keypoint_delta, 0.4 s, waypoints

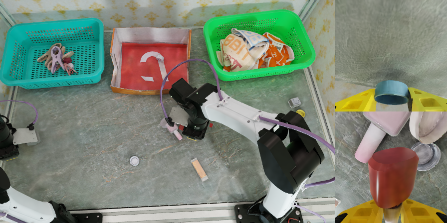R 85 812 275, 1 100 -1, 35 0 94, 17. L -538 830 219, -29 95 -9, 42 4 -91, 30. Camera 858, -1 92 39, 100 1 0

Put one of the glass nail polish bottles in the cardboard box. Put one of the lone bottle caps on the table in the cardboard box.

R496418520496502539489495528 L507455496494501512497498501
